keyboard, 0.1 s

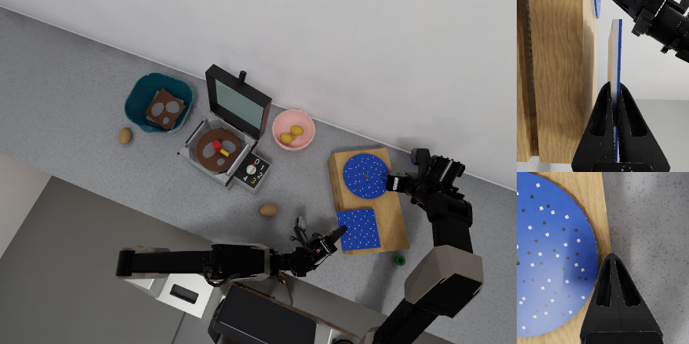R 433 789 185, 2 86 51, 100 0 -4, 0. L 250 790 21, 82 3 57, 3 -100 1, 6. Camera 907, 0 97 24, 100 0 0

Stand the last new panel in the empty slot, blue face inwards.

L> a4 r4 w8 j1 x6
